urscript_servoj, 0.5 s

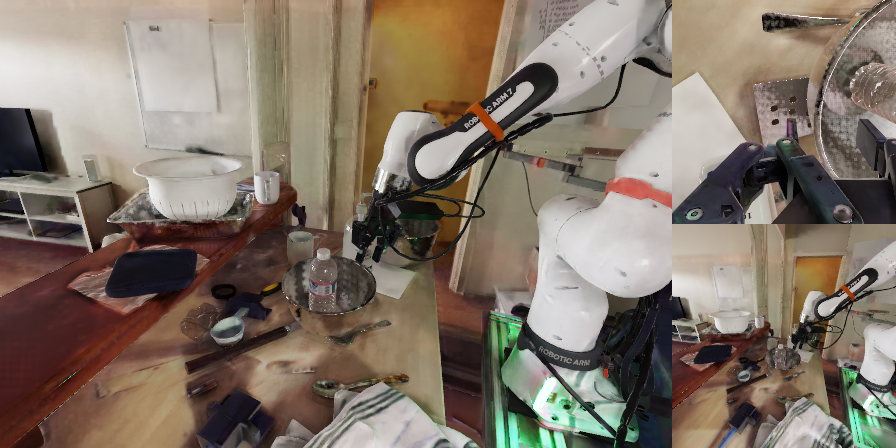R joints 13 -26 -26 -162 -5 148 28, 397 -44 152, 19 12 -97, 55 81 21, 49. Camera 208 626 522, 35 -86 -38, -92 -40 4
servoj([0.2348, -0.4588, -0.4527, -2.8201, -0.0953, 2.5780, 0.4838])
rq_move(112)

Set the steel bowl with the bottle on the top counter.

servoj([0.3305, -0.2935, -0.5332, -2.8415, 0.0048, 2.7592, 0.4000])
rq_move(227)
